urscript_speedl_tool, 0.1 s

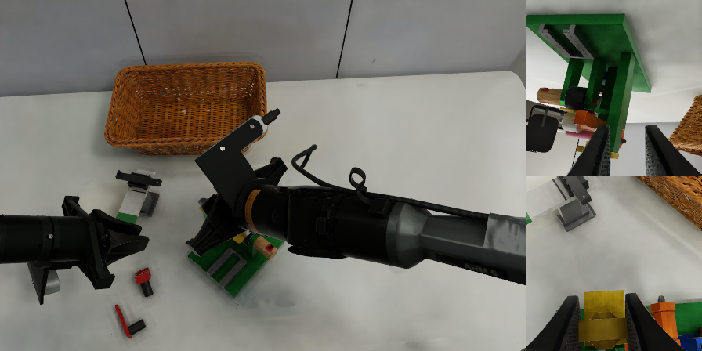R -69 521 279, -54 70 47, 66 0 75, 24. L -187 565 236, 70 66 28, -54 23 81, 19. Camera 684, 0 85 52, 100 0 0

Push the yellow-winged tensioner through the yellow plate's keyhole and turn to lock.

speedl(in_tool([-0.012, -0.003, 0.014, 0.00, 0.00, 0.00]), a=5) # right
rq_move(255) # right
speedl(in_tool([0.000, 0.000, 0.000, 0.00, 0.00, 0.00]), a=5) # left
rq_move(209) # left
